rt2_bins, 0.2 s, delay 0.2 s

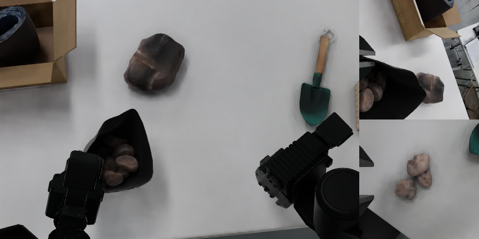R 391 -145 75, 0 0 -100, -79 -61 0, 40. L 435 198 153, 76 1 -65, -19 -95 -23, 9. Camera 217 37 1031, 31 -1 -95, -4 -100 0

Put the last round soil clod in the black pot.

0 132 118 126 129 127 155 137 128 128 128 128 128 128 255
